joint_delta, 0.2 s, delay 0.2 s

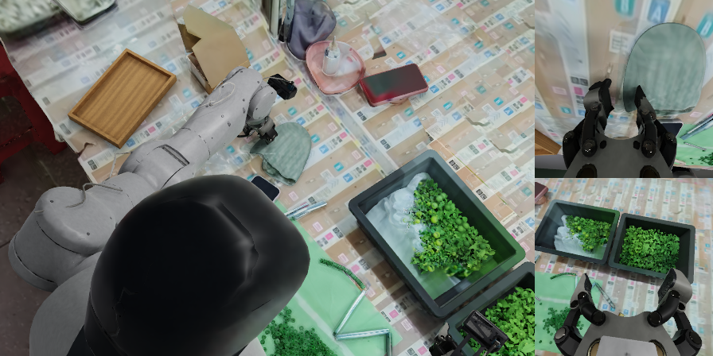R joints -89 -78 94 -127 -77 -3 65, 454 -259 239, 81 8 -58, 12 -99 3, 121. L joints 40 -74 -93 -32 80 -9 -65, 523 421 15, 18 3 -98, 13 -99 0, 37. Camera 13 -204 1451, 28 33 -90, 77 -64 0

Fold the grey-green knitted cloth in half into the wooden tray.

L482501503530503496509499
